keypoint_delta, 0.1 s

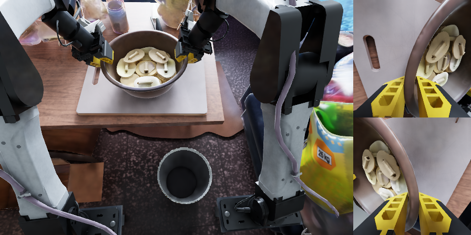R 37 451 444, -40 92 4, 92 39 8, 16. L -206 455 428, 40 91 10, 91 -40 8, 16. Camera 983, 3 89 45, 100 -4 0

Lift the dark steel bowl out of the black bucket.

R504504500509504504479492503 L500502500491504503520492507
